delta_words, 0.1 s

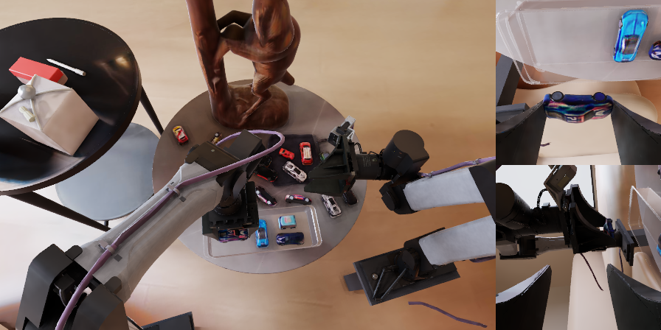R 138 584 244, -100 3 4, 3 99 -11, 57. L -33 637 144, 5 100 -3, 99 -5 9, 63. Camera 738, 0 90 43, 100 0 0

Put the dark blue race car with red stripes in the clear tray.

R open 1 L left 3 down 24 away 1 tipnear 1 ccw 1 tipleft 3 close 42
